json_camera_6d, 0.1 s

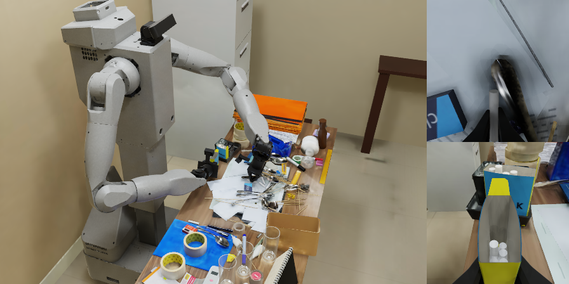R 1 109 2092, 33 -27 91, 94 19 -28, 25. L 185 179 2023, -20 76 62, 38 -52 77, 8. Camera 1310, 0 -83 -56
{"right": {"position": [0.001, 0.109, 2.092], "rotation": [0.098, -0.944, -0.314, 0.940, 0.191, -0.282], "gripper": 0.025}, "left": {"position": [0.185, 0.179, 2.023], "rotation": [-0.903, -0.389, 0.183, 0.379, -0.520, 0.766], "gripper": 0.008}}

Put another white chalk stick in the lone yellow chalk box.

{"right": {"position": [0.001, 0.109, 2.092], "rotation": [0.098, -0.944, -0.314, 0.940, 0.192, -0.283], "gripper": 0.022}, "left": {"position": [0.185, 0.179, 2.023], "rotation": [-0.903, -0.388, 0.183, 0.379, -0.520, 0.766], "gripper": 0.003}}
